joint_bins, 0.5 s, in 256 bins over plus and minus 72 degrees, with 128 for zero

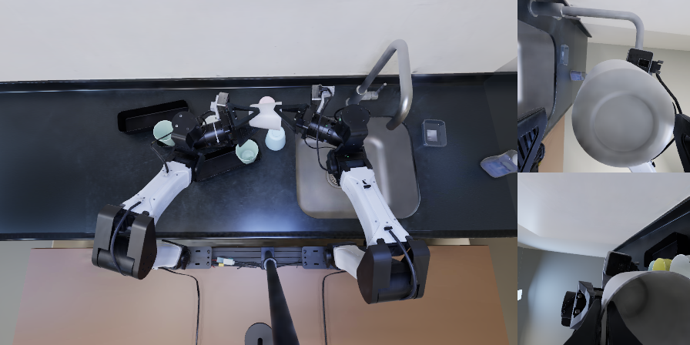R joints 6 83 53 26 -58 77, 386 -63 299, 43 90 -6, 10 -11 -99, 5. L joints -16 93 51 41 56 -89, 376 -2 259, 31 -95 -2, 4 -1 100, 93. Camera 89 -20 875, 23 1 -97, 0 -100 -2

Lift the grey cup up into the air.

128 128 128 128 128 128 0 128 128 128 128 128 128 254
